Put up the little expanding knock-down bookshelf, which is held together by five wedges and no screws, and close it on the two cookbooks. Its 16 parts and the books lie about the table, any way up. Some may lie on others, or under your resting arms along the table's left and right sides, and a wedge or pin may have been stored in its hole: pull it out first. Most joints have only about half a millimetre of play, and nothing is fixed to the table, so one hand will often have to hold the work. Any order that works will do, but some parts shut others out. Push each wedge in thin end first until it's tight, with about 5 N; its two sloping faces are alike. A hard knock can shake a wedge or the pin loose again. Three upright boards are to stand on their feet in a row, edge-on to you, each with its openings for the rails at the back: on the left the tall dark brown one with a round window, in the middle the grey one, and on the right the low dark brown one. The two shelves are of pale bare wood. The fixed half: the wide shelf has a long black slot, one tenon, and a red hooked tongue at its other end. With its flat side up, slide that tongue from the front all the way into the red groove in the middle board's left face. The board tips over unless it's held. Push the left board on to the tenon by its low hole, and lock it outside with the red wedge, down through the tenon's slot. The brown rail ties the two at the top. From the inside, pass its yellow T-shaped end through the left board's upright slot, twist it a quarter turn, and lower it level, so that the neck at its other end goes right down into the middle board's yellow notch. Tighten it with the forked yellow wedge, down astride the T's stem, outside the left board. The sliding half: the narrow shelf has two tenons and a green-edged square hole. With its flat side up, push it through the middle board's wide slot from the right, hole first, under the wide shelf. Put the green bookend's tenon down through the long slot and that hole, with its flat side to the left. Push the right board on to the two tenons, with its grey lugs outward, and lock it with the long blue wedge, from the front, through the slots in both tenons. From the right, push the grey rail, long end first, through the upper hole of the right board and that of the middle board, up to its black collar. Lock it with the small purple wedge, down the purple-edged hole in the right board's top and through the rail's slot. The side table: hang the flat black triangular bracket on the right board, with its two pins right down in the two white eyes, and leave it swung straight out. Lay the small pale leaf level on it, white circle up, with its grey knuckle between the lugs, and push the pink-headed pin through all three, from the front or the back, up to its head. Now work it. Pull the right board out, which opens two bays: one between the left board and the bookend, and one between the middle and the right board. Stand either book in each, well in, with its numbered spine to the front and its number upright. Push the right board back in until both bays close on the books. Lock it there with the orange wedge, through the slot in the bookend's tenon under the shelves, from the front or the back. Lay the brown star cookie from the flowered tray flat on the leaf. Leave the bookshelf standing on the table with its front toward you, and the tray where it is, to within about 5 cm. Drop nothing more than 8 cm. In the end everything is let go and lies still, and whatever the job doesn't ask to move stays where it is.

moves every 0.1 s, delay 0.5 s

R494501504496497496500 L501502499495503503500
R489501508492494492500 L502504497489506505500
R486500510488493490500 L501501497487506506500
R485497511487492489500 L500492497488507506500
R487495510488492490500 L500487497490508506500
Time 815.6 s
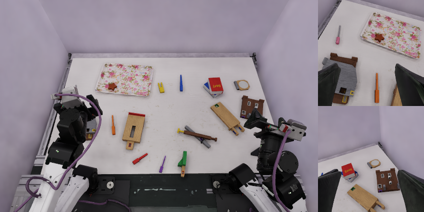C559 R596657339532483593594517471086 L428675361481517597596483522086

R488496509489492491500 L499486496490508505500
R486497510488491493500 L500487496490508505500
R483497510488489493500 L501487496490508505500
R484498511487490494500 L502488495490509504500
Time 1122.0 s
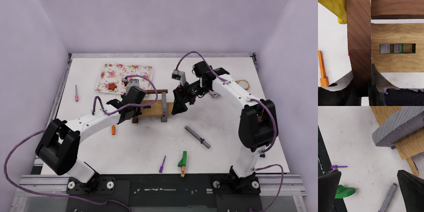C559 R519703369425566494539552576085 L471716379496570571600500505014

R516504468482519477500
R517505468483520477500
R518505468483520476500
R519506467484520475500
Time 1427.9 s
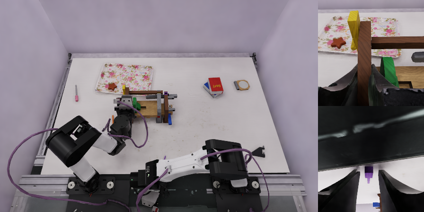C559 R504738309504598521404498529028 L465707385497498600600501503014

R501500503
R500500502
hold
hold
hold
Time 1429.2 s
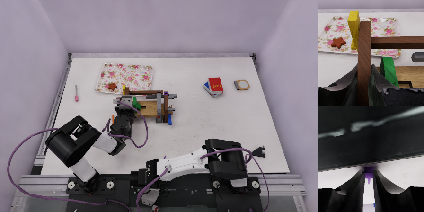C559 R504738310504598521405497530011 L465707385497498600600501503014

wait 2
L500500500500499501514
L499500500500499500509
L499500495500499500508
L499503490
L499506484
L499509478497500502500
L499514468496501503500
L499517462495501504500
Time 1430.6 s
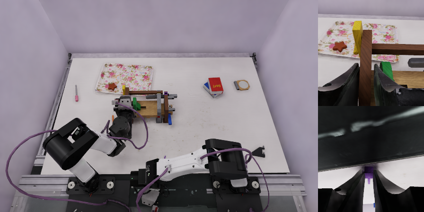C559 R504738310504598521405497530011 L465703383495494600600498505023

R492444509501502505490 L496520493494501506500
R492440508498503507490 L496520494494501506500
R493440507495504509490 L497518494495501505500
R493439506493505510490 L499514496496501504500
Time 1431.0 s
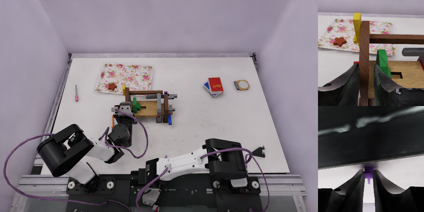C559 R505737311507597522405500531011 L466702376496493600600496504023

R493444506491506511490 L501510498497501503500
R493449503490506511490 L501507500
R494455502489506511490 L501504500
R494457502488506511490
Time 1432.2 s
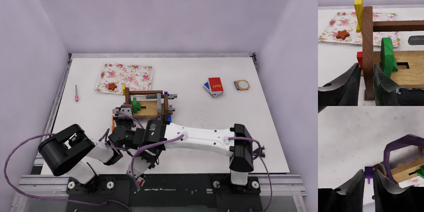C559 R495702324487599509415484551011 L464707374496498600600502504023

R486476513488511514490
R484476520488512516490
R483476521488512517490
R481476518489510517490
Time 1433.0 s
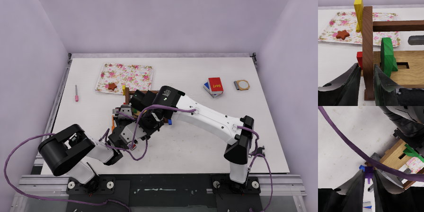C559 R491687339466594502435475572011 L465707374496498600600502504023

R479473534492508523490 L512490500502503491500
R479472535493507524490 L513487500503503491500
R481471537493506525490 L516485500503504490500
R482470538494504526490 L519484500504505489500
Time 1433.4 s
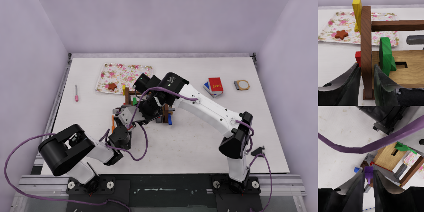C559 R489683349456590500447474581011 L466707374497498600600501503023

R483470539494503526490 L521482500504506488500
R484472527496501522490 L519482501504506489500
R487471526497501523490 L521480501505506488500
R491472526496500523490 L523478501505507487500
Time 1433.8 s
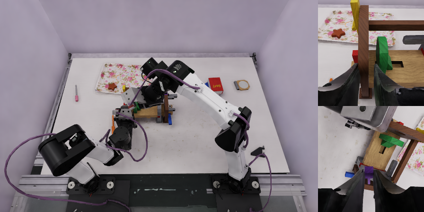C559 R488681362444583501461473588011 L467707373498498600600498502023

R495471532496500525490 L525476501506508487500
R496476525496500521490 L523477502506507487500
R497479521496499520490 L523476502506507487500
R496479513496497519490 L524475502506507486500
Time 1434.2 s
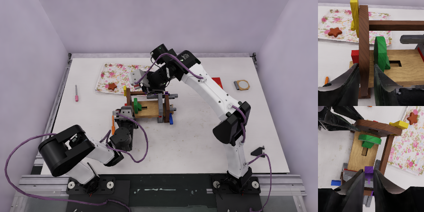C559 R488678376432573502473472592011 L468707372499498600600494501023

R498481511495497518490 L524474502506507486500
R501481512496497517490 L524474503506507486500
R498483507497497514490 L520475503506506487500
R496485502496496513490 L521474502506507486500
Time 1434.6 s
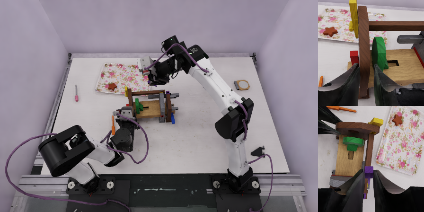C559 R491676386423564504482472594011 L470707372501498600600491499023

R495487498496496512490 L523473501506507486500
R497488498495496512490 L525472501506508485500
R500488500496497511490 L525470500506508485500
R500483500497497512490 L524470500506507485500
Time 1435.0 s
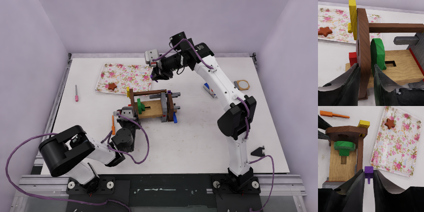C559 R493674392417555504486473595011 L473706371502497600599487497023

R499481499498497512490 L523470500506507485500
R498481497498497511490 L522470500506507485500
R496478494499496510490 L518472501506506487500
R495476493500496510490 L516473502505505488500
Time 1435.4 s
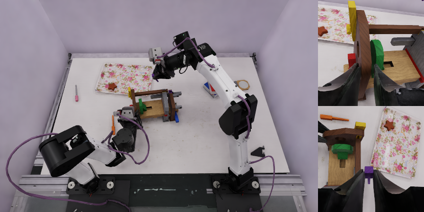C559 R495675394414551502488476596011 L475705371504497600598483495023

R494476492501496509490 L515474502505505489500
R494477492501496508490 L515474502505505489500
R495477492501496508490 L514475502506505490500
R495477492501496508490 L514475502506505490500
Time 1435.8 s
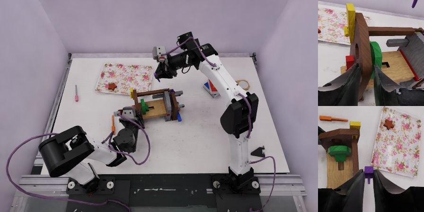C559 R497677396413548502490479597011 L478703370507496600597479493023

R496478493501497507490 L513477502505504491500
R497481494502498505490 L511481501505504492500
R499484495502499504490 L507488500503503495500
R500488496502499502490 L502497500
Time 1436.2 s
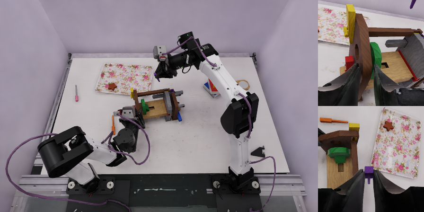C559 R496676396412547501490480597011 L478703370507496600597477492023

R500495498 L500502500
R500503500 L499503500
R500507502 L499503500
R500507502 L499503500
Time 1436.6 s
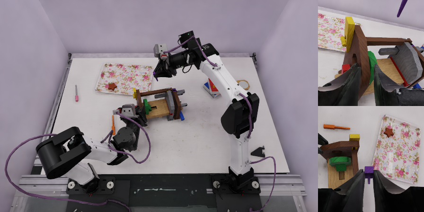C559 R495673395409542499489480597011 L481697371509491599595470488023

R500507502 L499503500
R500507502 L499503500
R500506502 L499503500
R500506502 L499503500
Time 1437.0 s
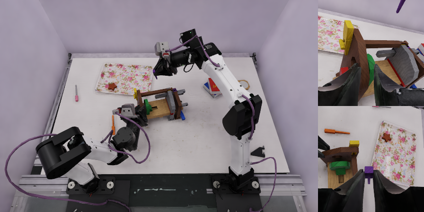C559 R495669394408540499489477597011 L482696371510489599594469487023

R500506502 L499503500
R500505502 L499503500
R499504503 L499503500
R500503503 L499503500
R500502502 L499503500
L499503500
R500498501 L499503500
R500498500 L499503500
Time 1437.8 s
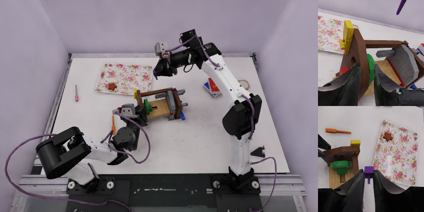C559 R495670393409540498488479597011 L482696371510489599594469487023

R500498500 L500503499
R500497500 L500503499
R500497500 L500503499
R500497499 L499503500
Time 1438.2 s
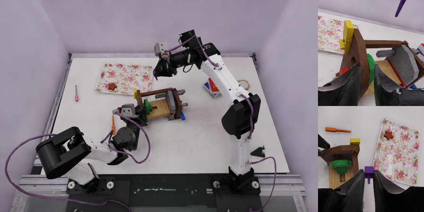C559 R495671394409541498489479597011 L482696371510489599594469487023

R500498500 L499503500
R499498499 L499502500
R508500501497501504490 L508496497500502496500
R516502503493502507490 L517490494500505491500
R522508502488503509490 L527481490500507485500
R525508498485503511490 L536471488500508479500
R516499494489501511490 L530471492500506481500
R510504489490500509490 L524462495499502482500
R508511487490500507490 L515459497498498484500
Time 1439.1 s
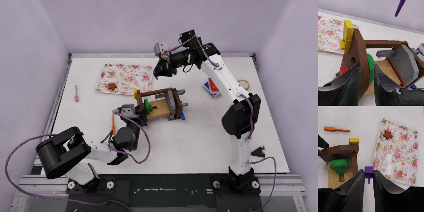C559 R496672395409541499489479597011 L482696371511489599594468487023

R507513487490500506490 L508469498496495489500
R507518490492500504490 L496470504495490496500
R505518492495500504490 L484475511494485504500
R502511491497499504490 L473474517494481510500
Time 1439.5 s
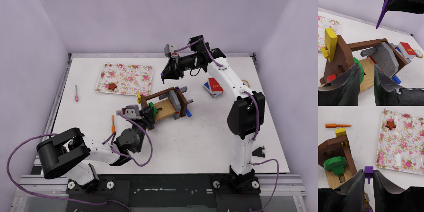C559 R504679397407537500496491600011 L493691367520487597587456477023

R501509491496499502490 L466473519494480512500
R501509492494499501490 L458482522493479517500
R501509492494499501490 L454489522492479520500
R501509492494499501490 L453492521492481522500
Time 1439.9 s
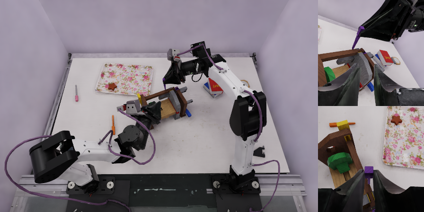C559 R506685396406535499498498600011 L498678366520485597580446475023

R501509492494499501490 L453492519492482522500
R501509492493500500490 L451492517492483523500
R501509492493500499490 L452491516492484523500
R501509493493500498490 L452491514491486523500
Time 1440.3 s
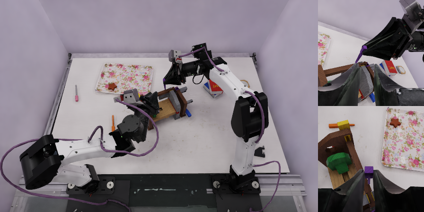C559 R506685395406533499498495600011 L494668370512487598584449483023

R501509493493500498490 L452491513490488523500
R501508494494500498490 L451491512489489523500
R501508494494500498490 L450492510488490522500
R501508494494500498490 L449494508487492522500
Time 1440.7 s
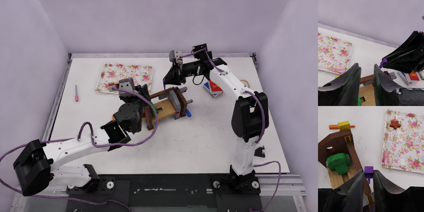C559 R506685395405531499497495600011 L483664376501493600593462496023

R501507494494500498490 L448495506486493522500
R501507494494500499490 L447496503484495521500
R501507495494500499490 L447497501483496519500
R502507495494500498490 L446499497482497517500
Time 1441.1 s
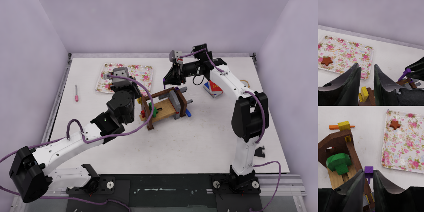C559 R506685395405531499497495600011 L472660381494499600597478506023

R501507495495500498490 L445502494481498515500
R501507495495500498490 L446506488480499513500
R502507496495501498490 L447507484479500510500
R502507496495501498490 L450510477478501506500
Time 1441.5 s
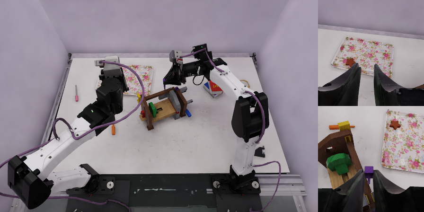C559 R506685395405531499497495600011 L457657385489510599599497511023

R502507496495501498490 L451512472478501503500
R502507496495501498490 L466510476483501502500
R502507496495501498490 L472513471484501500500
R502507497495501498490 L475514467484502497500
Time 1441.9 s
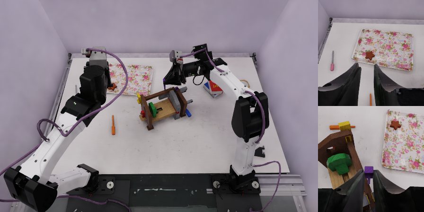C559 R506685395405531498497495600011 L444657385487523596599506512023

R502507496495501498490 L471515460485499495500
R502507496495501498490 L471512457487497495500
R502507496495501498490 L482509461490499496500
R502507496495501498490 L492507465492501499500
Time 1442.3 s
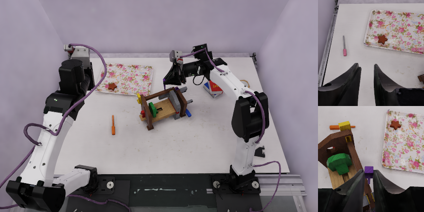C559 R506685395405531498497495600011 L432661380490542590599508508023

R502507497495501498490 L497506470494502501500
R502507497495501498490 L499505474495502502500
R502507497495501498490 L497504477496501503500
R502507496495501498490 L495506480495500504500
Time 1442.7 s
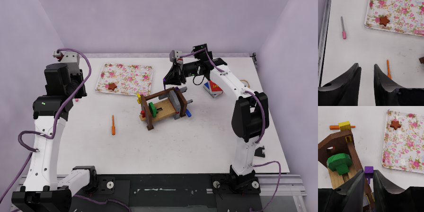C559 R506685395405531498497495600011 L425665371493552585600501508023

R502507496495501498490 L494508483495499504500
R502507496495501498490 L493508484495498504500
R502507496495501498490 L492507484496498504500
R502507497495501498490 L492507484496498504500
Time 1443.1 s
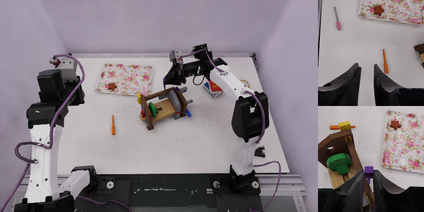C559 R506685395405531498497495600011 L426665364499555583600497503023

R502507497495501498490 L492507486496498504500
R502507497495501498490 L491508489496497504500
R502507496495501498490 L490508492496496505500
R502507496495501498490 L489507494496496505500
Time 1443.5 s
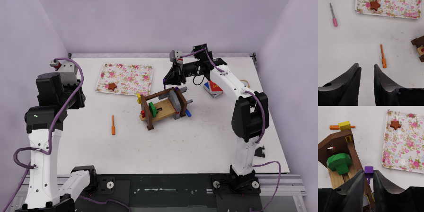C559 R506685395405531498497495600011 L428666361502557582600496500023

R502507496495501498490 L488507494496495505500
R502507497495501498490 L488507494497495505500
R502507497495501498490 L488506495497495505500
R502507497495501498490 L489506496497496505500
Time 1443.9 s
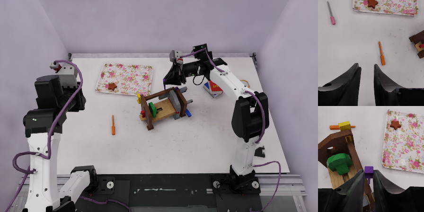C559 R506685395405531498497495600011 L429665358504557582600496498023

R502507496495501498490 L490505497498496504500
R502507496495501498490 L493504498498497503500
R502507496495501498490 L495503499
R502507497495501498490 L498501499
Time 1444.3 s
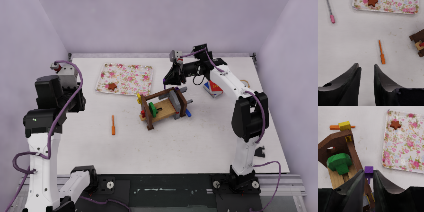C559 R506685395405531498497495600011 L429666358504558582600496498023

R502507497495501498490
R502507496495501498490
R502507497495501498490
R502507497495501498490
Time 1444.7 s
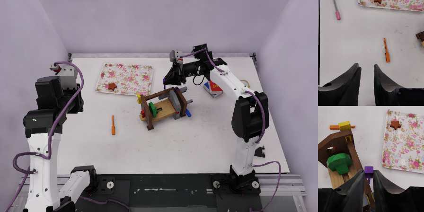C559 R506685395405531498497495600011 L426667357499560580600500501023

R502502497496500499490 L502506500495497496516
R501496497497500500490 L503512500489494493516
R504491497497500500490 L504514501485490492512
R508487498498500501490 L506511503484488492500
R516484500498502501490 L512503504485485493500
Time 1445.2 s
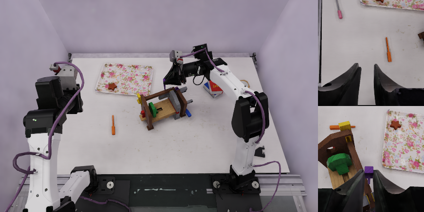C559 R506685395405531498497495600011 L426667356498560580600501502023

R523480503501503503490 L517497503487483494500
R518475511508503504490 L528494502489483496500
R511471515515501506490 L535494502491482498500
R501467514519499507490 L532495501493484499500
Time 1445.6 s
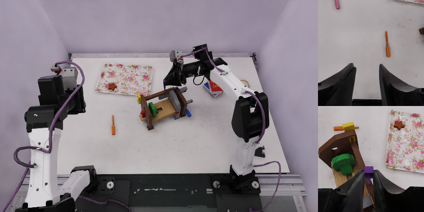C559 R506685393405531496495500600011 L426672356497568573600498507038

R497465514521497507490 L532498499495485500500
R496465515522497508490 L532499498496487501500
R496464516523497508490 L537500497497489502500
R496465517523498508490 L528498499499491502500
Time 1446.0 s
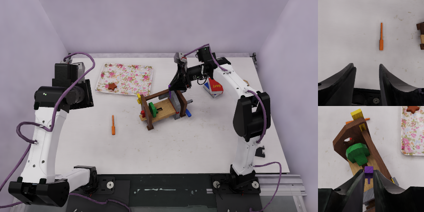C559 R512689389406534493500520598011 L433674359494579561599495516038

R496467518522498507490 L526500497500491502500
R497473518519499506490 L527501496501491502500
R497484516514500504490 L536502495501493503500
R498496512508500502490 L528501497501494502500
